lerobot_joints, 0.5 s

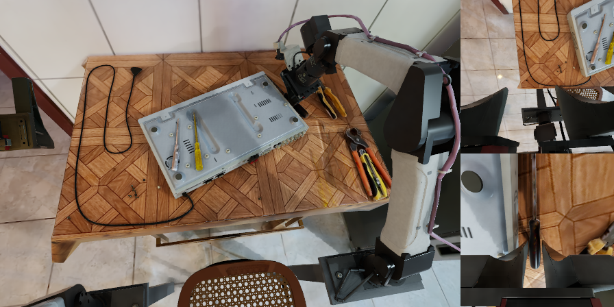R joints 7 133 110 -48 -7 -21, 492 -244 21, 30 15 -94, 48 -88 1, 25. L joints 12 77 83 -68 6 10, 278 359 229, 49 -1 -87, 1 -100 1, 86. Camera 46 58 589, 44 -12 -89, -13 -99 7
{"right_j1.pos": 6.8, "right_j2.pos": 133.5, "right_j3.pos": 109.7, "right_j4.pos": -47.7, "right_j5.pos": -6.7, "right_j6.pos": -20.6, "right_grip.pos": 28, "left_j1.pos": 12.1, "left_j2.pos": 76.8, "left_j3.pos": 83.2, "left_j4.pos": -68.0, "left_j5.pos": 6.1, "left_j6.pos": 10.3, "left_grip.pos": 99}

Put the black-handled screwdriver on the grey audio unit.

{"right_j1.pos": 7.0, "right_j2.pos": 132.3, "right_j3.pos": 116.9, "right_j4.pos": -56.2, "right_j5.pos": -6.3, "right_j6.pos": -19.9, "right_grip.pos": 0, "left_j1.pos": 12.1, "left_j2.pos": 76.8, "left_j3.pos": 83.2, "left_j4.pos": -68.0, "left_j5.pos": 6.1, "left_j6.pos": 10.3, "left_grip.pos": 100}
